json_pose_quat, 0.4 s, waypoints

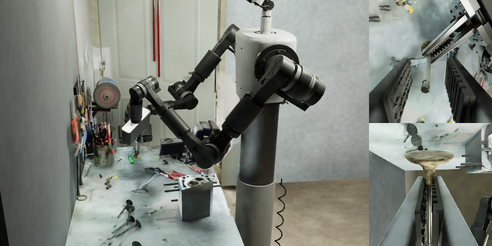R 544 63 164, -4 92 -39, -100 -3 3, 5. L 544 98 217, 3 -49 -87, -60 -71 38, 28. Camera 521 1776 909, -10 -93 -34, -99 10 0
{"right": {"position": [0.544, 0.063, 0.164], "rotation": [0.373, -0.594, 0.587, 0.406], "gripper": 0.005}, "left": {"position": [0.544, 0.098, 0.217], "rotation": [0.235, 0.919, -0.302, 0.094], "gripper": 0.028}}

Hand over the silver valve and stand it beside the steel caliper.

{"right": {"rotation": [0.372, -0.597, 0.586, 0.402], "gripper": 0.000}, "left": {"gripper": 0.000}}
